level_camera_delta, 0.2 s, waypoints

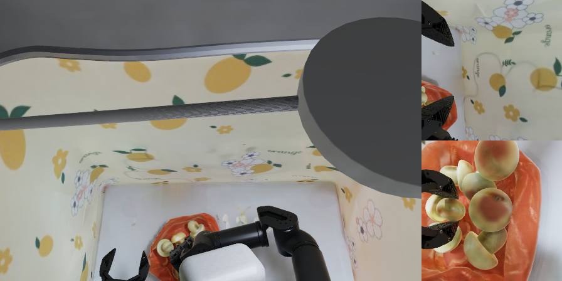R -145 1326 245, -14 90 41, -75 17 -63, 43. L -296 1133 199, 9 27 96, 100 -2 -9, 92. Camera 1375, -2 88 47, 100 2 0

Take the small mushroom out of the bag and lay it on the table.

R499451499501499501477 L500500500500500500500
